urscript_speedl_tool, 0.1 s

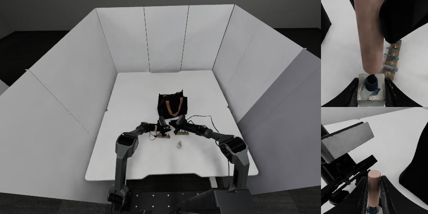R 66 802 502, -81 34 48, 51 0 86, 13. L 52 891 506, 81 53 26, 30 0 -95, 27. Camera 963, -1 78 63, 100 2 0

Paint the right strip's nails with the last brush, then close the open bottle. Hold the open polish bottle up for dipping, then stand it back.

speedl(in_tool([-0.045, 0.002, 0.016, 0.00, 0.00, 0.00]), a=5) # right
rq_move(255) # right
speedl(in_tool([0.000, 0.000, 0.000, 0.00, 0.00, 0.00]), a=5) # left
rq_move(255) # left
